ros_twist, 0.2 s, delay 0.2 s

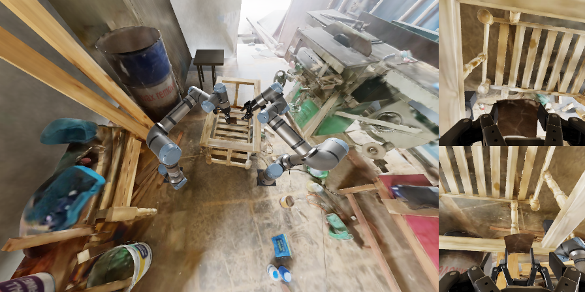R 362 -166 657, -1 61 -79, -100 0 1, 87. L 359 -71 601, 0 -24 -97, 100 1 0, 62. Camera -329 -19 1390, 49 2 -87, 3 -100 -1

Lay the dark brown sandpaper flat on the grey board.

right_twist: {linear: {x: 0.000, y: 0.000, z: 0.000}, angular: {x: 0.00, y: 0.00, z: 0.00}}
right_gripper: {position: 0.088}
left_twist: {linear: {x: -0.005, y: -0.011, z: 0.001}, angular: {x: -0.01, y: 0.00, z: -0.02}}
left_gripper: {position: 0.052}
